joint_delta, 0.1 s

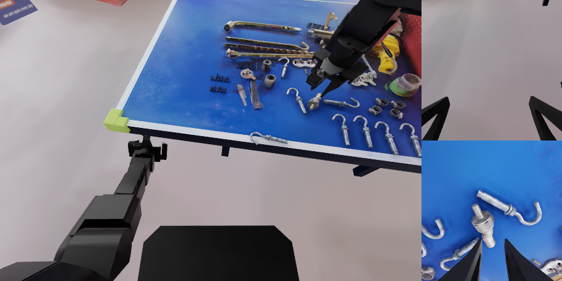R joints -86 41 97 -80 -8 79 9, 582 -261 44, 2 2 -100, 79 62 3, 28. L joints 15 -6 -1 40 -3 2 1, 606 282 -289, 83 11 -55, 1 -98 -18, 99. Torso joints 151. Base. Camera 219 25 407, 50 0 -87, 0 -100 0

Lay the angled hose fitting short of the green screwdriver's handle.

R493494560500501458486501 B500500500
